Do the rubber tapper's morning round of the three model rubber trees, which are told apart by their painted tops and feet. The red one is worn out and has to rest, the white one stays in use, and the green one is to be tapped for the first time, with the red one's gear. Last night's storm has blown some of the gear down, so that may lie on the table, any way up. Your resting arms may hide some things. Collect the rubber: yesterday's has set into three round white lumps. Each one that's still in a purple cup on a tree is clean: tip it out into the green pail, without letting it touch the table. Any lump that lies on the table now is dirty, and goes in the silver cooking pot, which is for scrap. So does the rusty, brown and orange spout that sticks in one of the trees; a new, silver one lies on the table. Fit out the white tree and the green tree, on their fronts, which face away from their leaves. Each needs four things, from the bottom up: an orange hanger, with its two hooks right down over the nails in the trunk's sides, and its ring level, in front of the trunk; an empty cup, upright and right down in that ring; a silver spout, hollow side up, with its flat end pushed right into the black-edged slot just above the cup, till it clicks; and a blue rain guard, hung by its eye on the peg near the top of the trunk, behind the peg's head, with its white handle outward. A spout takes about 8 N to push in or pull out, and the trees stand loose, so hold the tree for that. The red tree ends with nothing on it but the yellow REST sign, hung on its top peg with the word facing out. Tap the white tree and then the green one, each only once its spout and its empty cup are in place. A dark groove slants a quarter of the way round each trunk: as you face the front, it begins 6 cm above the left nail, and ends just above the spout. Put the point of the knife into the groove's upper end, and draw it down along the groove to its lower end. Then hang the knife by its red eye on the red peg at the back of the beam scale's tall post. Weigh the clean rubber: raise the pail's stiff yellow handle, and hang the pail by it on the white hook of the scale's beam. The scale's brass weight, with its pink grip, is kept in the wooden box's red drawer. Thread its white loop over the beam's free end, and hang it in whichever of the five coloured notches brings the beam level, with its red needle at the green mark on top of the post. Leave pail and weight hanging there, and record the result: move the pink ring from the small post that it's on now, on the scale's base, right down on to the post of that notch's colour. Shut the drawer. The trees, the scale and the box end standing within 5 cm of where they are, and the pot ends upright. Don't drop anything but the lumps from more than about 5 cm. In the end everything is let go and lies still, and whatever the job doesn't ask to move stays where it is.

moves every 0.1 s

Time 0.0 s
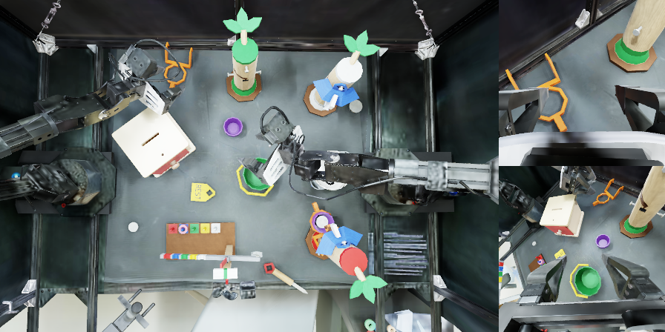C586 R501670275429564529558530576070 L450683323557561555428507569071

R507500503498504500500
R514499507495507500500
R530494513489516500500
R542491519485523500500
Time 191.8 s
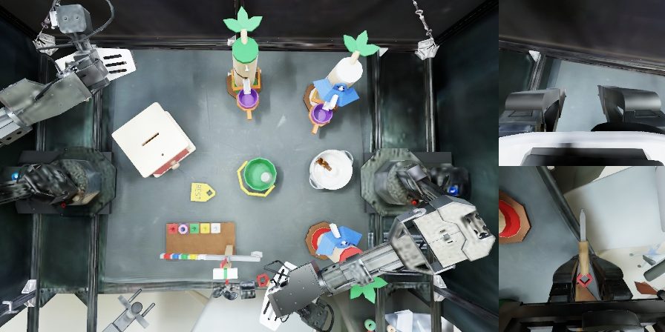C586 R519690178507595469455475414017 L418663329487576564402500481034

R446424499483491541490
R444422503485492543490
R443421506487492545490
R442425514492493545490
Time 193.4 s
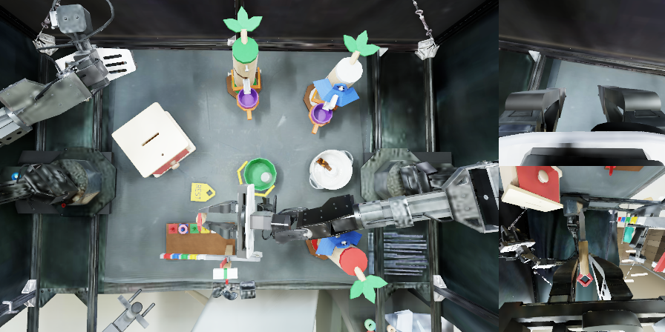C586 R474653237405530508496514401017 L418663329487576564402500481034

R526528589532531494490
R532529586532531490490
R537529582532530486490
R539527579532530483490
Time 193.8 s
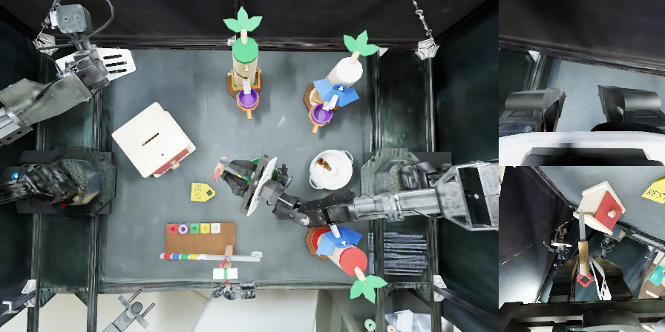C586 R484663266420529552468553421017 L418663329487576564402500481034

R541525574531529479490
R544523571530529476490
R544519566528528474490
R543516562526527473490
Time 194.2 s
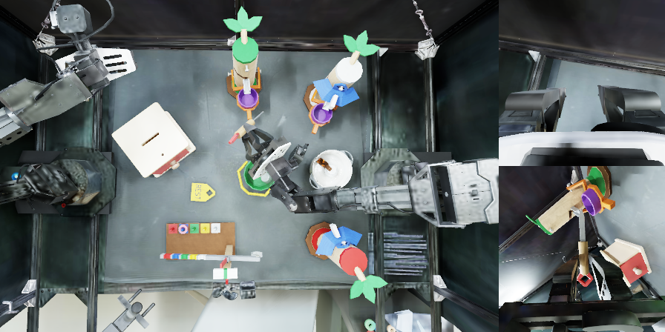C586 R499672290452524584468585458017 L418663329487576564402500481034

R543513556524526471490
R543511553522526469490
R542509547519525469490
R539508542516523470490
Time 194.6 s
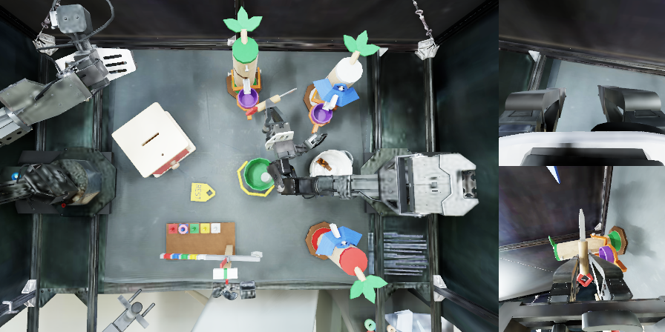C586 R515678308487513598497599487017 L418663329487576564402500481034

R533505533512520475490
R526502526509517479490
R515500516506511486490
R509499511504507491490
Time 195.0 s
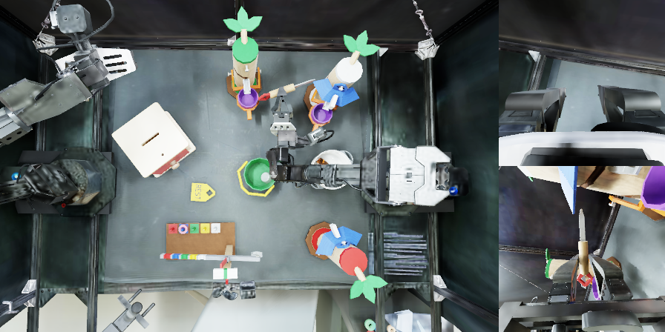C586 R524680315507505600519598494017 L418663329487576564402500481034

R503498506503503495490
R501497504502502498490
R499497504
R499496503
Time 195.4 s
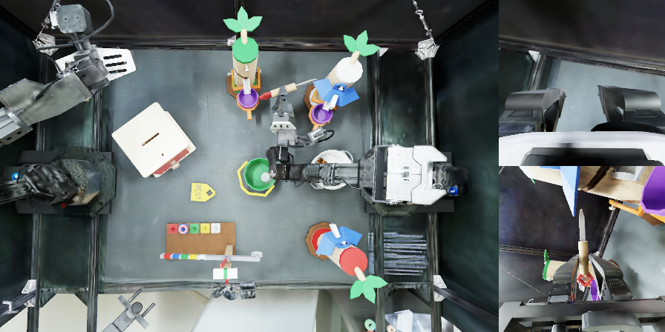C586 R525681316509504599521597494017 L418663329487576564402500481034

R499496503
R499496503
R499496503
R498496503
R498496503
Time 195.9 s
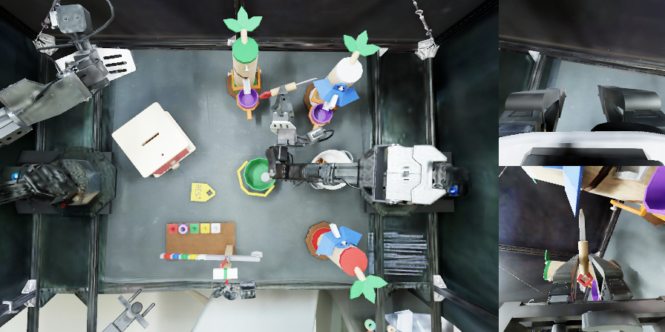C586 R525680316510504599522597494017 L418663329487576564402500481034

R499499502
hold
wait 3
R504497502
R510496503501500501490
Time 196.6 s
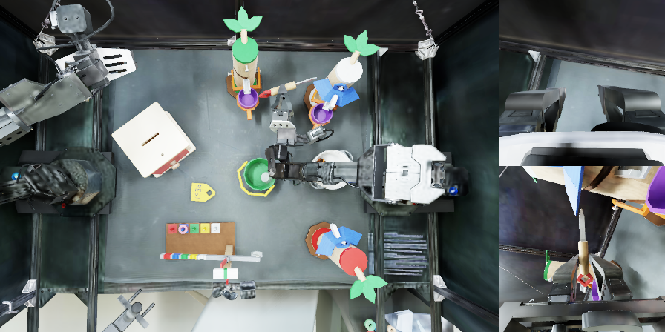C586 R525680317510503599522597495017 L418663329487576564402500481034

R513495503
R515493504500499503490
R513495503499499503490
R510496502499499503490
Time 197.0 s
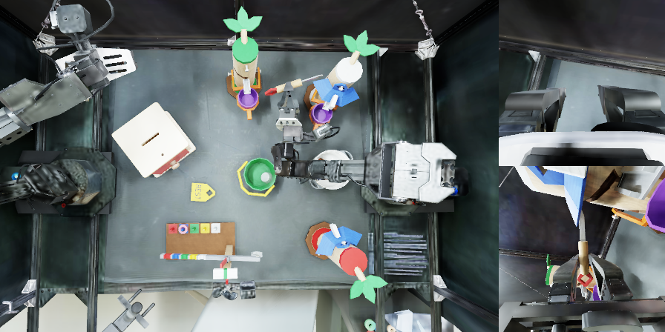C586 R529679318509503600520598495017 L418663329487576564402500481034

R507498501
R504498500
R504498500
R503498500
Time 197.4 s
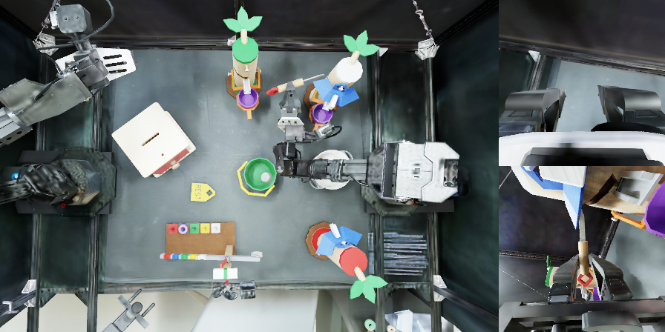C586 R530679318509503600520598495016 L418663329487576564402500481034

R503498499
R502498500
R503499499
R503498499
R503499499
R503498499
R503498500
R502497500
R503498500
R503498499
R503498499
R502498500
R502498500
R502498500
R503498499
R502499499
R502498500
R503498499
R503498499
R503498499
R503498499
R503499497
R502501495500501501490
R504502495500502501490
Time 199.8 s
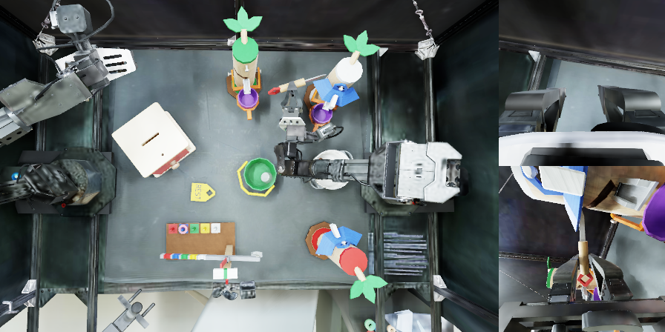C586 R531679318510503599519598495016 L418663329487576564402500481034

R505501495500503501490
R502501496
R500501497
R499501497
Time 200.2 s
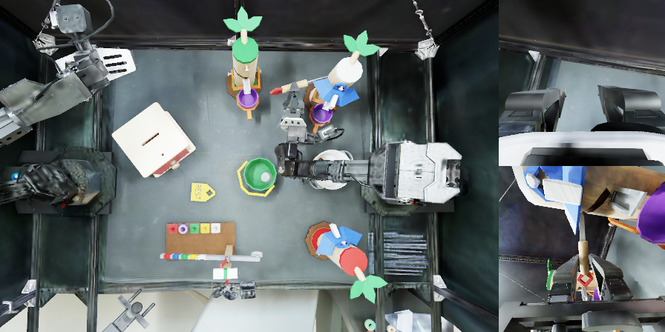C586 R532679318513503599518598494016 L418663329487576564402500481034

R498502498
R499501498
R498502498
R498501498
R498502499
R498501499
R499502499
R498502499
R499501499
R499502499
R499502499
R498501499
R499501499
R499501499
R499501499
R498501499
R499501499
R499501499
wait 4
R499500499500499500490
R499500497500497501490
R499500497500496501490
R500500496499496501490
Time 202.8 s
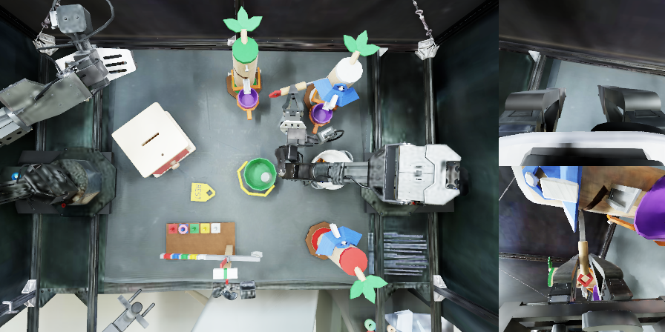C586 R531679316510503599517598495016 L418663329487576564402500481034

R501499496499496501490
R501498495499495501490
R501498494499494501490
R501498495499494502490
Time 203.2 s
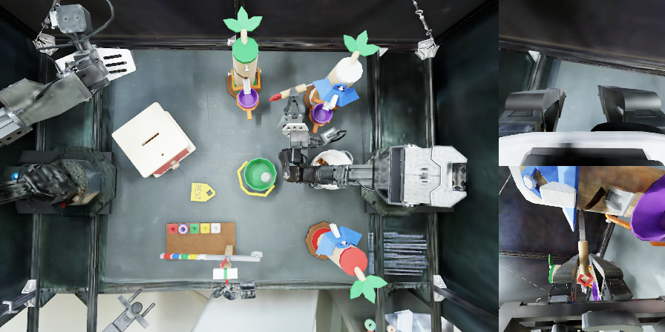C586 R531679314504505600516599495016 L418663329487576564402500481034

R501498494499494502490
R501498493499494502490
R501498493498494502490
R502498493498494502490
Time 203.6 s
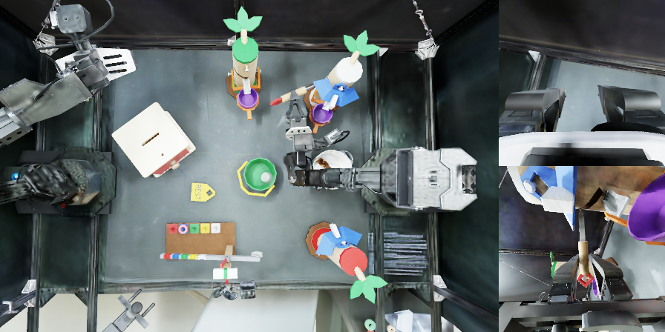C586 R531679312498506600514599494016 L418663329487576564402500481034

R503498494499494502490
R502498493499494502490
R502498493499494502490
R502499493499494502490
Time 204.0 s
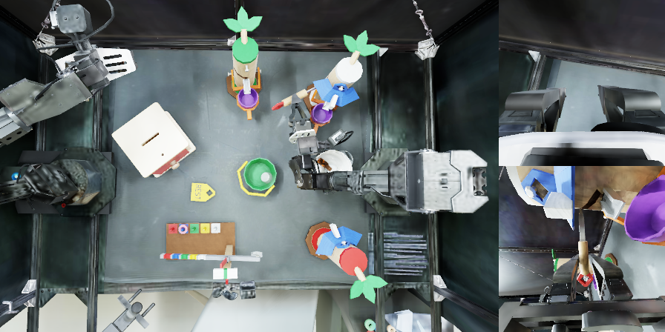C586 R532679310491507599511599494016 L418663329487576564402500481034

R503499493498494502490
R503499494498494502490
R502498495499495502490
R502498496499497501490
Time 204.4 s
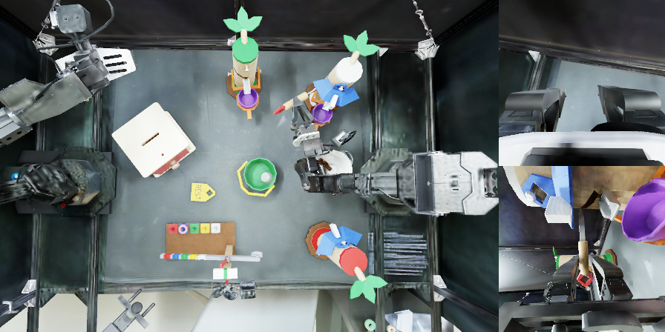C586 R532679308485508598509599493016 L418663329487576564402500481034

R502498498
R502500499
R502501500
R502500500
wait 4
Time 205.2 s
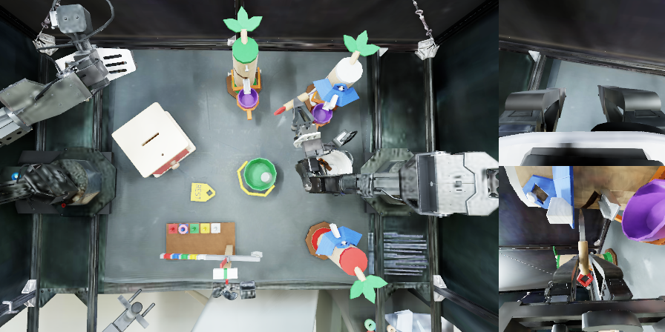C586 R532678307484509598509599493016 L418663329487576564402500481034

hold
hold
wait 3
R501501499500499501490
R500499497500497502490
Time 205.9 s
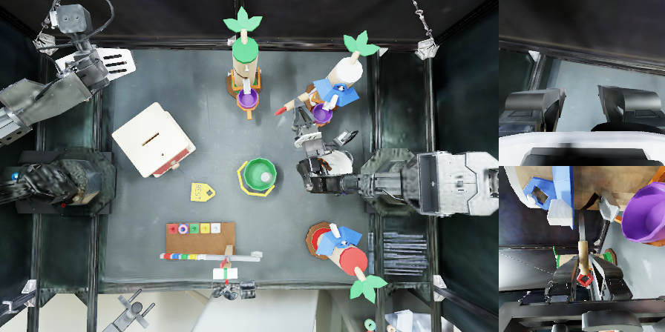C586 R533678307483509598508599493016 L418663329487576564402500481034

R502499495500496502490
R503500494500496502490
R503501493499495503490
R503501494499495503490
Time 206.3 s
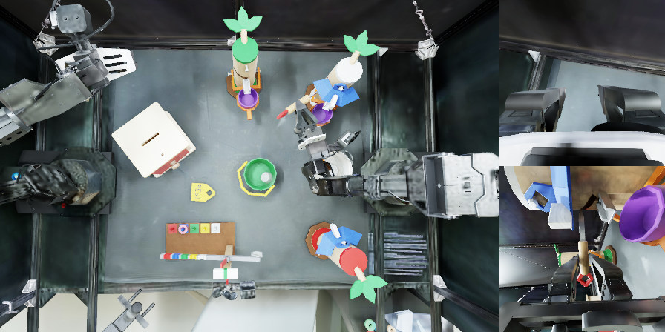C586 R534678305477509597506600493016 L418663329487576564402500481034

R503500494498495502490
R504501493498495502490
R504501493498495502490
R504501493498494502490
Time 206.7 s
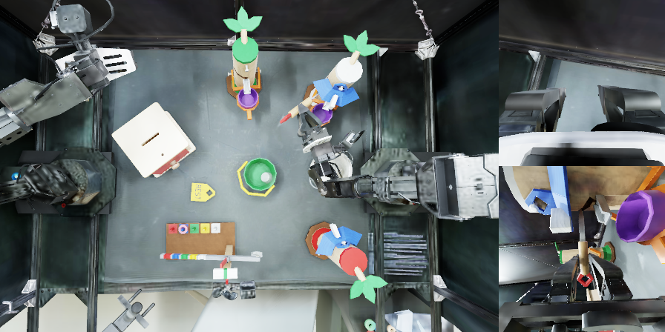C586 R535678303471510595504599491016 L418663329487576564402500481034

R504501494499494502490
R504501494499495502490
R504501495498495502490
R504501494498495502490
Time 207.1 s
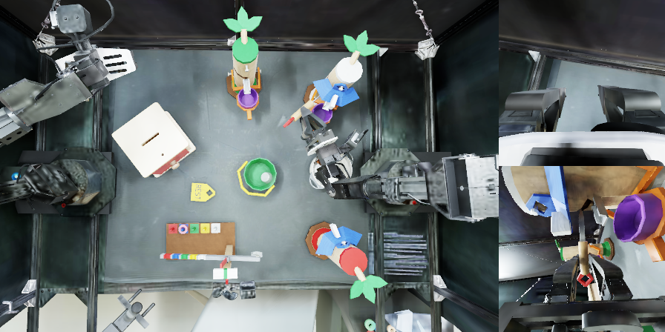C586 R536678301464511593502599489016 L418663329487576564402500481034

R504501495498496501490
R503500496499497501490
R501500498
hold
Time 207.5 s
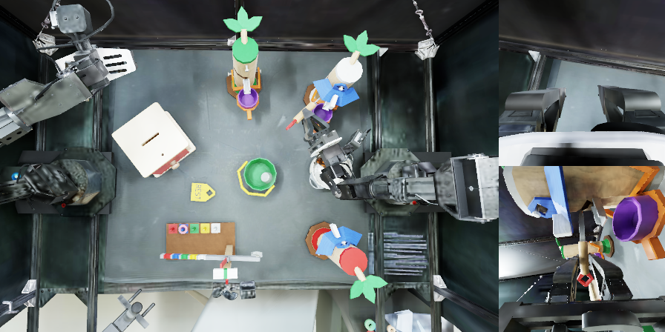C586 R537677300461511591501599488016 L418663329487576564402500481034

hold
hold
hold
R501502499499499500490
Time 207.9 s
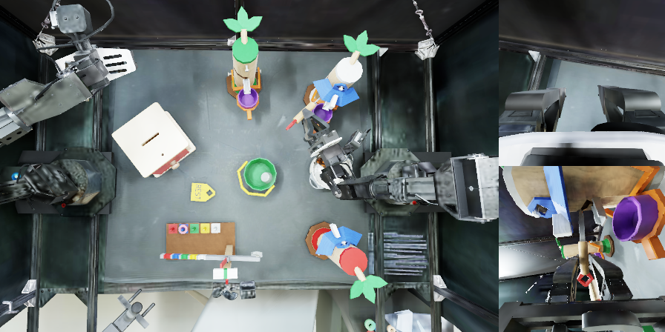C586 R537677300461511591500599488016 L418663329487576564402500481034

R502502498
R503501497499497501490
R504501495499496502490
R504501495499495502490
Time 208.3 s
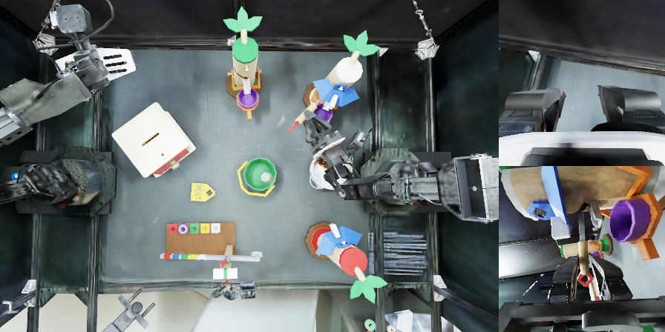C586 R538678299457512590499599486016 L418663329487576564402500481034

R504501495498495501490
R504500495498495501490
R504500495498495501490
R504500495498495501490
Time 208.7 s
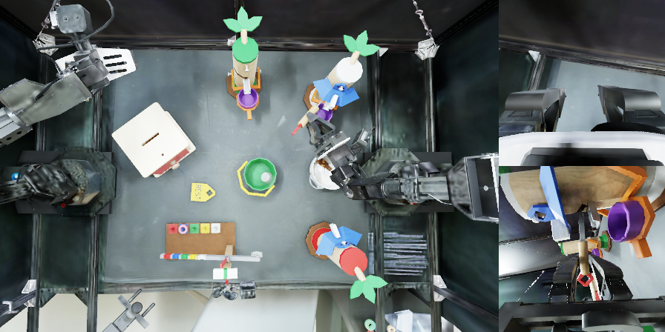C586 R540678297452513587499599484016 L418663329487576564402500481034

R504500496499496502490
R505500497498496502490
R506500498498496501490
R507500498499496501490
